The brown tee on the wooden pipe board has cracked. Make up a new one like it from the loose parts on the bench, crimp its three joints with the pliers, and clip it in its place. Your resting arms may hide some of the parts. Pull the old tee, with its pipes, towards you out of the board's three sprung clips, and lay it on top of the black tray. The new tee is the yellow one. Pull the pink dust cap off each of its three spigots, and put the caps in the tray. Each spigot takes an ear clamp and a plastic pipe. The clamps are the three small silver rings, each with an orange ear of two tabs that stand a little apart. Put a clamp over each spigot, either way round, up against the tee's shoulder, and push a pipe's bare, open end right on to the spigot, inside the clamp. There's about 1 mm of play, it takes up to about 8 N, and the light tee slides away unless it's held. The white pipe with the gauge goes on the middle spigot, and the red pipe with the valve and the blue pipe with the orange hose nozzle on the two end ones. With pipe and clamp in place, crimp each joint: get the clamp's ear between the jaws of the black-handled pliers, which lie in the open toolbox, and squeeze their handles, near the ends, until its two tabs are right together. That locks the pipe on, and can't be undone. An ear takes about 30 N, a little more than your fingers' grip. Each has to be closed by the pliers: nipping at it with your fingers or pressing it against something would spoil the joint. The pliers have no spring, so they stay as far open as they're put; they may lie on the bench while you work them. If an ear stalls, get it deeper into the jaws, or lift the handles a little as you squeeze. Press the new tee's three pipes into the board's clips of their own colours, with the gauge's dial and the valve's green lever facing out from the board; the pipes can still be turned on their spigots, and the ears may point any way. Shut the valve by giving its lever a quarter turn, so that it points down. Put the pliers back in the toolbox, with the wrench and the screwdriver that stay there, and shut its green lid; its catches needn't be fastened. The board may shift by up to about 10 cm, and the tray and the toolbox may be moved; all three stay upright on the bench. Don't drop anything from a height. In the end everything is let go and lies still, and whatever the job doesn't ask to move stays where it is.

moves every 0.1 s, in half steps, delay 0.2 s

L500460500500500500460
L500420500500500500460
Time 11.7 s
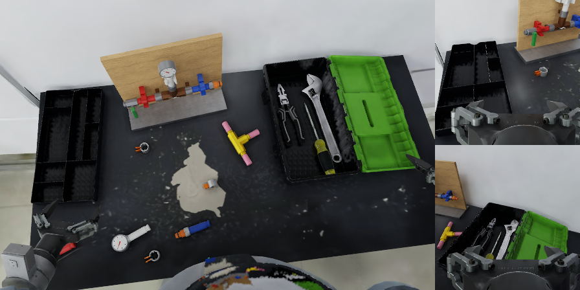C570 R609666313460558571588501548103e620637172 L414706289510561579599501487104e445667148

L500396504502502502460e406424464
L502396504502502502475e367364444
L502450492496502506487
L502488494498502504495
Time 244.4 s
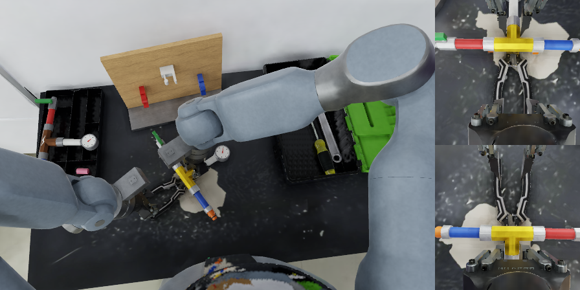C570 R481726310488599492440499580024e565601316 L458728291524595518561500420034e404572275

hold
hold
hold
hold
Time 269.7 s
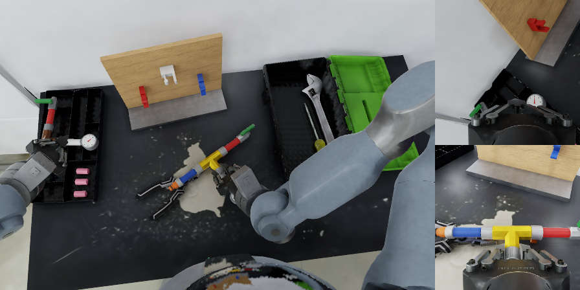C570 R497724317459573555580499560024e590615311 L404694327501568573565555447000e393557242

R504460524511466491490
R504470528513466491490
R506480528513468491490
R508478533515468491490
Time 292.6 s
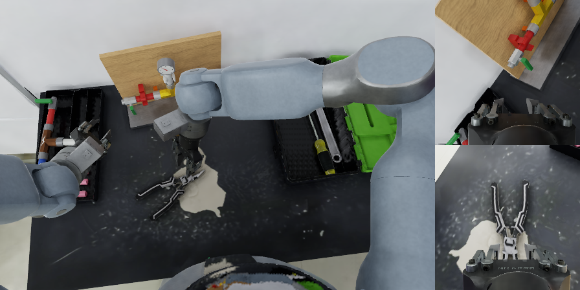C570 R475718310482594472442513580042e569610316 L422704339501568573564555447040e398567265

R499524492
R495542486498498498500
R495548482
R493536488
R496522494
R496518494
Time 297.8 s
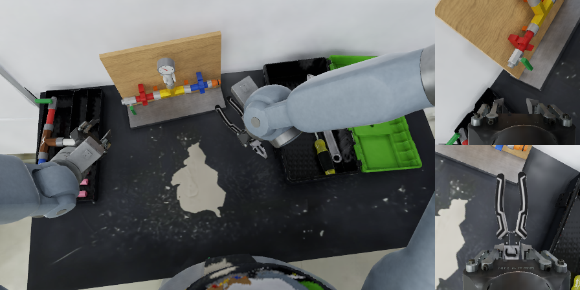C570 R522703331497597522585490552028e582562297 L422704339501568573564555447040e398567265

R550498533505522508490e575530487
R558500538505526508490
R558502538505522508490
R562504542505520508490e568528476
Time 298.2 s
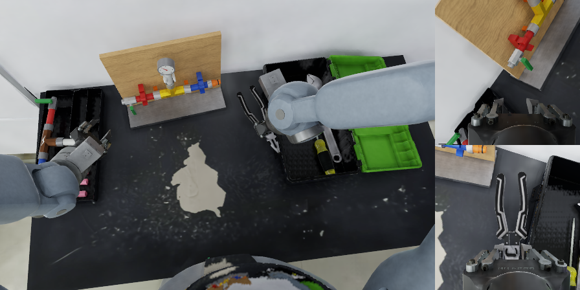C570 R534704337497596527593493535028e596566293 L422704339501568573564555447040e398567265

R561504544503520508490e570534474
R544502531502514506490
R534502528502510506490
R530502526502508506490
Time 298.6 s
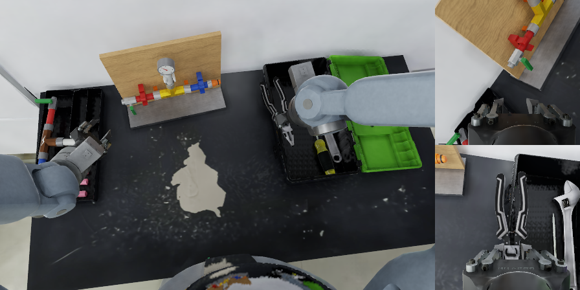C570 R545705342496596528597497524028e606570290 L422704339501568573564555447040e398567265

R532500528504508504490
R525498522502506504490e529518486
R519498519e527520488
R513498519502504502490
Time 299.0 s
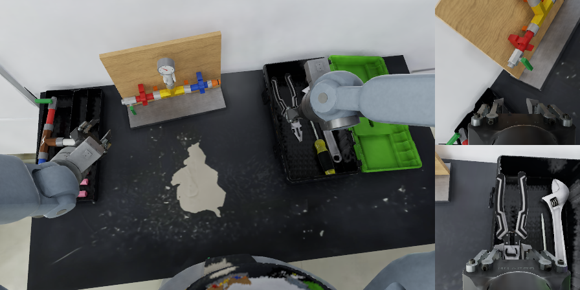C570 R551707346495596529598499519028e611573287 L422704339501568573564555447040e398567265

R509496517
R507496514504502502490
R507496514
R507496512502504502490
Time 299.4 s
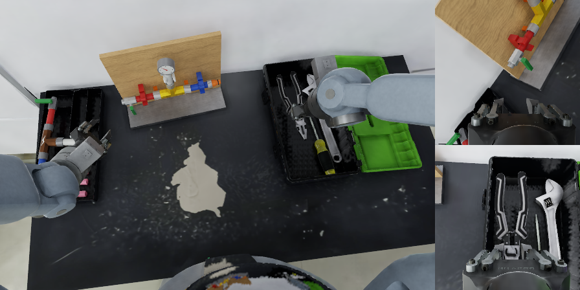C570 R555707348495596529598500517028e614576286 L422704339501568573564555447040e398567265

R507496512e514512493
R507498512e517514491
R501496510
R497492510
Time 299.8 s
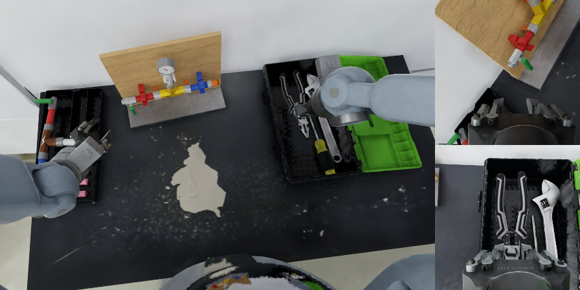C570 R557708349495596529599501516028e616577285 L422704339501568573564555447040e398567265

R497492510
R497492510
R497492510
R497492510
R498494508
R498496504
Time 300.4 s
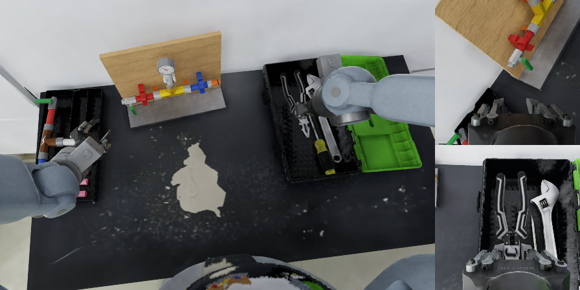C570 R557708349495595529599501516028e617578285 L422704339501568573564555447040e398567265

hold
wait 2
R500530502502502504490
R500560502504502506490
R506560494
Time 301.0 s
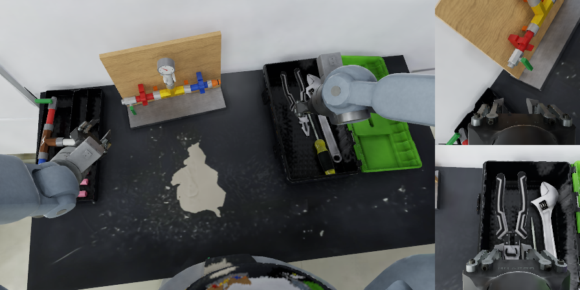C570 R556708351493595532599502515028e617579286 L422704339501568573564555447040e398567265

R506556492
R502552500
R502542496
R500532498
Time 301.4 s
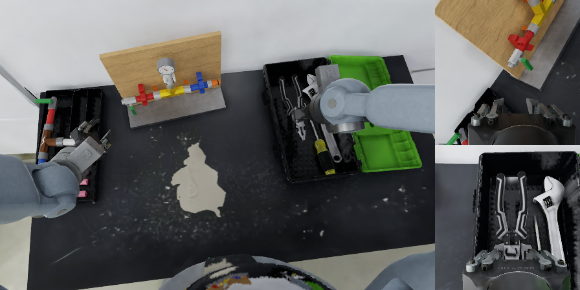C570 R557718351492594532599504515028e616584289 L422704339501568573564555447040e398567265

R500532502
R500532498
R500520498
R498516500
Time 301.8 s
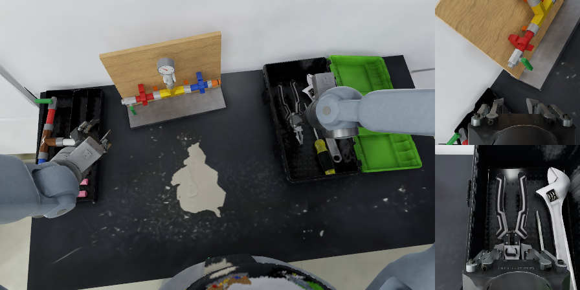C570 R557725350492595531599503515028e614587292 L422704339501568573564555447040e398567265

R498518502
R500518500
R500514500
R498512500
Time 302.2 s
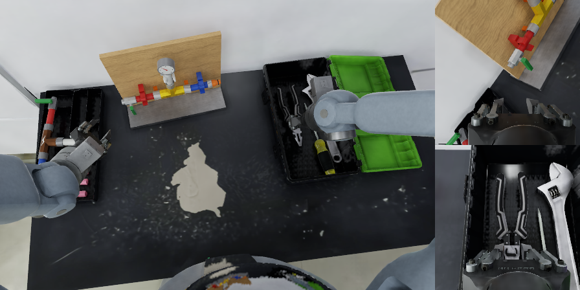C570 R557729350492595531599503514028e613589294 L422704339501568573564555447040e398567265

R498512498
R498512498
R498512500
R498508500
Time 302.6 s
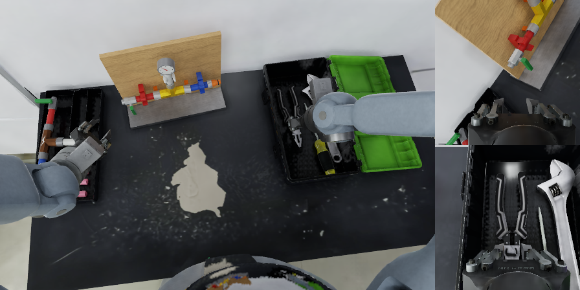C570 R557731350492595531599503514028e613590295 L422704339501568573564555447040e398567265

hold
hold
hold
R500502498500500500514
R500502498500500500509
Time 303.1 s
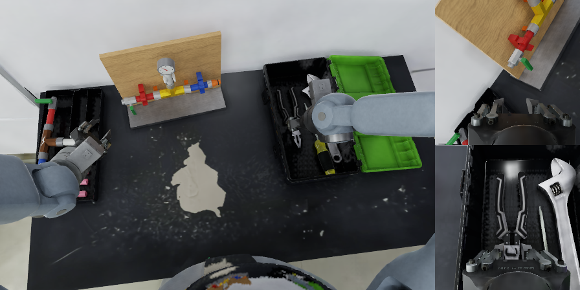C570 R557732350492595531599503514028e612591295 L422704339501568573564555447040e398567265

R500502498500500500507
R500502496
R500502496
R500504494
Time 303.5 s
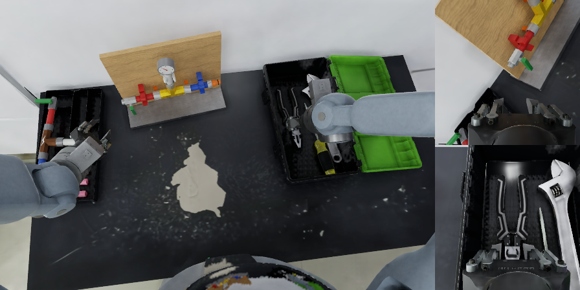C570 R557731351492594532599503514036e613590294 L422704339501568573564555447040e398567265

R500462494
R502420496
R500394502
R502398496
R502400494
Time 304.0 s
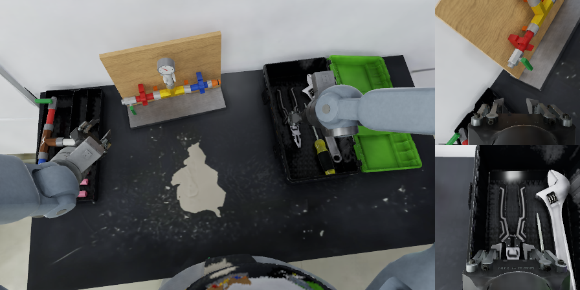C570 R556721351492594532599503515036e615586290 L422704339501568573564555447040e398567265

R502400494
R500442496
R502482498
R504506492
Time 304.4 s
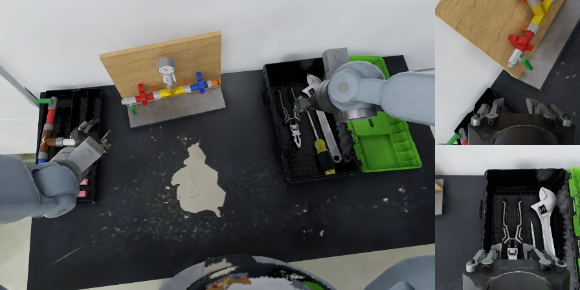C570 R556701351492594532599503515036e619577281 L422704339501568573564555447040e398567265

R504506492
R504506492
R504506492
R504504494
R504504494
R502504496
R502504496
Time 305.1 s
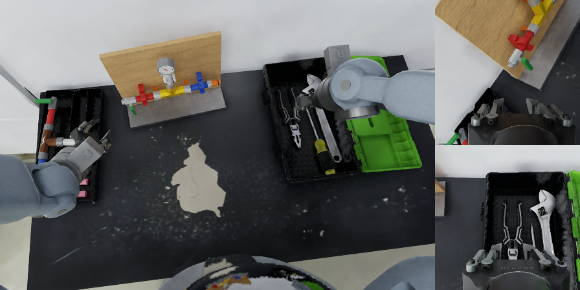C570 R556700351492594532599504515036e620577280 L422704339501568573564555447040e398567265

R502502496
R502502496
R502504496
R502504496
R502502496
R502502496
R502504496
R502504496
R500506492498500502500e504504498
R493514484495504510500e516518493
R486526469491508519500e533538484
R477534456486510529500e548558473
R473536450484514537500e559572460
R475536446483520543500e564584442
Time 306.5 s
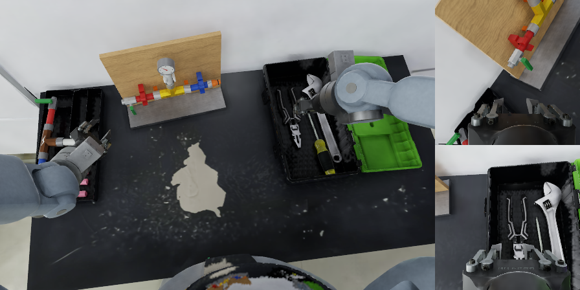C570 R554704346481594528598517510036e626584275 L422704339501568573564555447040e398567265

R479530445485524547500e567590422
R490522443485528549500e564592400
R505512448487534551500e556588379
R527504456491538550500e545578361
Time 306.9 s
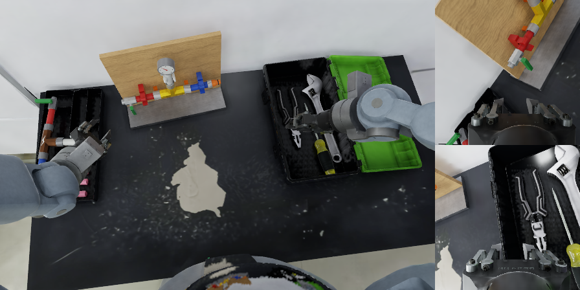C570 R550709337458588524589544494036e637598263 L422704339501568573564555447040e398567265

R549498459493542546500e532566346
R573490460495546542500e514550337
R593486460498548536500e499532330
R611482457502548530500e480512332
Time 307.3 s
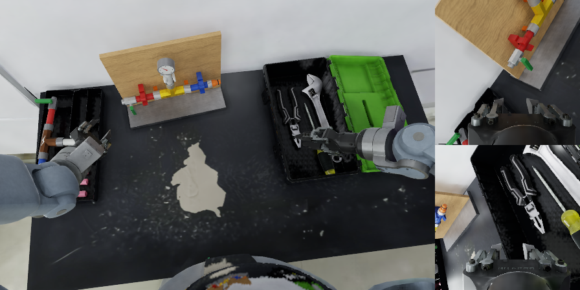C570 R556709329438571535564571469036e645613235 L422704339501568573564555447040e398567265

R621478451504548524500e466494340
R628476446505546516500e455480351
R624472444505542510500e448470369
R616470443506538506500e445464388
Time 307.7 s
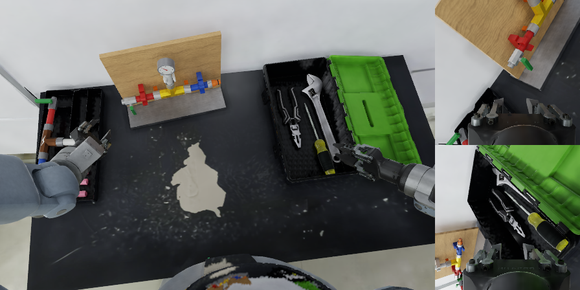C570 R583703320443556560531583453036e640614199 L422704339501568573564555447040e398567265

R604470444506532502500e446462408
R583472449504524500500e452464429
R560478462502518498500e463472452
R534486476502510500500e478482473
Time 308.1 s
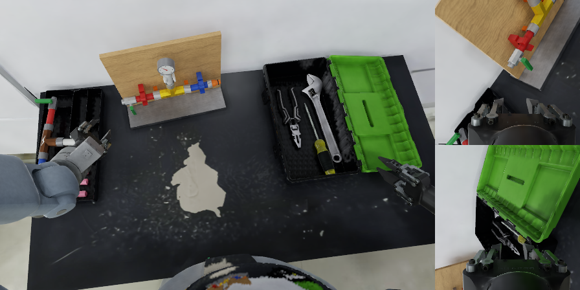C570 R603698310456552573519585451036e631609181 L422704339501568573564555447040e398567265

R511492491e491492489
hold
hold
hold
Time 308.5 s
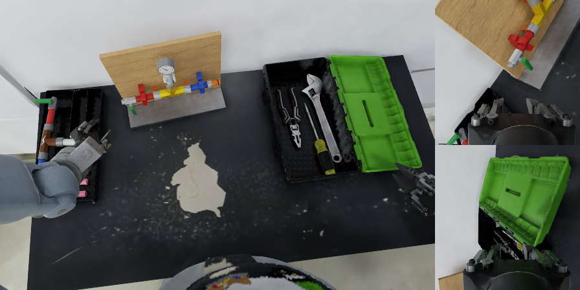C570 R609695306461551577516586451036e626606175 L422704339501568573564555447040e398567265

hold
R502532498
R500556500
R498564500
R500538502
R500532500
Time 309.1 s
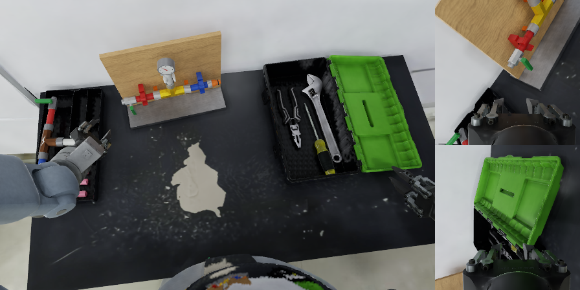C570 R609702306461551577516586451036e628608177 L422704339501568573564555447040e398567265

R500530502
R498532500
R498526502e515498523
R498522502e515494523
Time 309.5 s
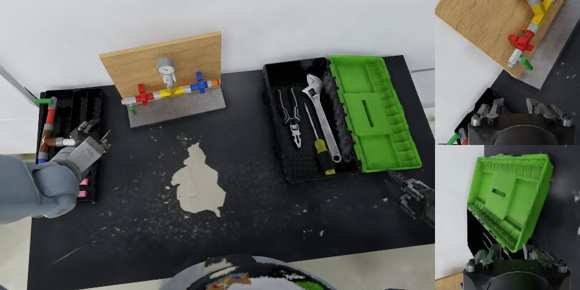C570 R609709306461551577516586451036e630611180 L422704339501568573564555447040e398567265

R498520498
R500516498
R498512500
R498510502
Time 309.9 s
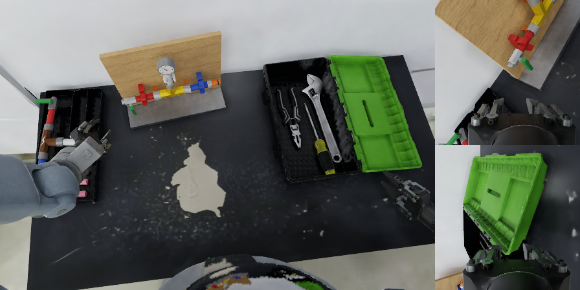C570 R609713306461551577515586451036e633612183 L422704339501568573564555447040e398567265

R498512500
R498512502
R498508502e507494514
R498502502e507492510
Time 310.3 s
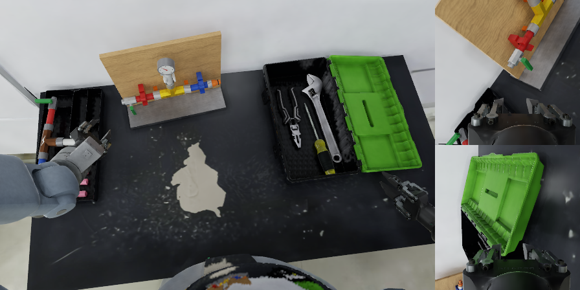C570 R609715306461551577515586451036e633612184 L422704339501568573564555447040e398567265

hold
hold
hold
hold
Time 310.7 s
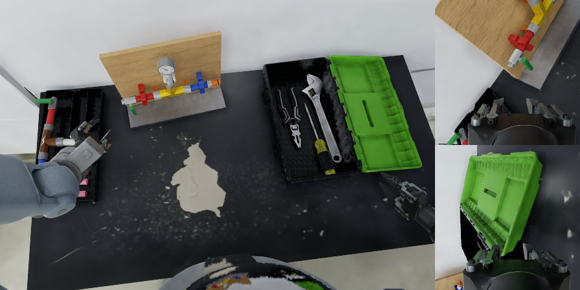C570 R609715306461551577516586451036e634612186 L422704339501568573564555447040e398567265

R491514521500500498527
R484524539500502498527
R480524537500500500519
R484522527498500500505
R489520523
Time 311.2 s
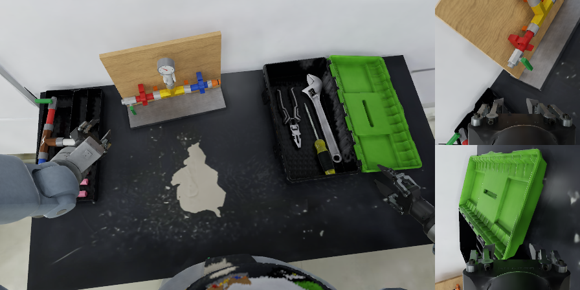C570 R607718311462551577516586451060e636614190 L422704339501568573564555447040e398567265

R489514521
R491514515
R493512512
R493510510
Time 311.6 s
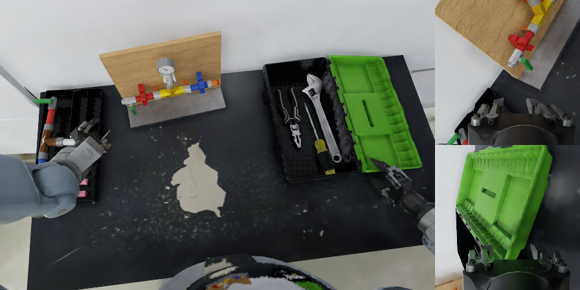C570 R605721316462551577516586451062e639617195 L422704339501568573564555447040e398567265

R496508508
R496508506
R496508506
R496508508
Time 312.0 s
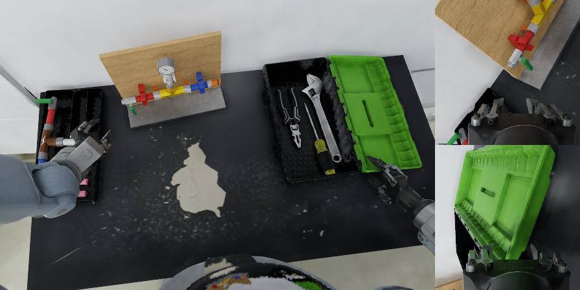C570 R604723318462552577516585451062e640618198 L422704339501568573564555447040e398567265

R496506508e498514500
R498504504e496512494
hold
R500504496
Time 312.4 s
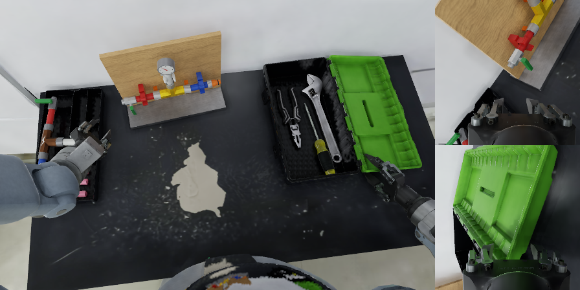C570 R603724319462552577516585451062e640620199 L422704339501568573564555447040e398567265

R500504496
R500502496
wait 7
R502496504507492488500
R506490506514484475500
R507482510516484471500
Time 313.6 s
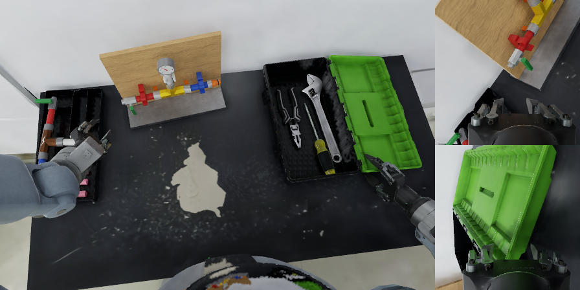C570 R603724319462552577518585451062e640620198 L422704339501568573564555447040e398567265

R505480510516484471500
R505476512518482471500
R507472514520484471500
R507468516520484473500
